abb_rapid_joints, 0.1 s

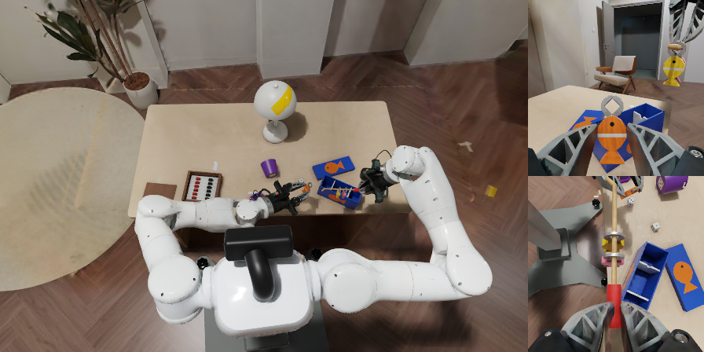R joints 38 6 -34 -104 17 14 83, 336 -366 235, 13 33 -94, 99 -11 9, 12. L joints 26 -64 21 -98 -61 -20 16, 387 -185 153, 40 -90 -15, -91 -41 -1, 25. Camera -133 0 1251, 47 -3 -88, -6 -100 0
T_ROB_R: MoveAbsJ [37.8,6.0,-34.0,-104.3,17.1,14.1,83.2], vmax, fine, tool0;
T_ROB_R: g_MoveTo 12.2;
T_ROB_L: MoveAbsJ [25.7,-63.5,21.3,-97.6,-61.4,-19.7,16.0], vmax, fine, tool0;
T_ROB_L: g_MoveTo 25.0;

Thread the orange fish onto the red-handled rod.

T_ROB_R: g_MoveTo 0.0;
T_ROB_L: MoveAbsJ [31.3,-62.2,20.6,-96.7,-53.9,-29.2,17.3], vmax, fine, tool0;
T_ROB_L: g_MoveTo 14.3;
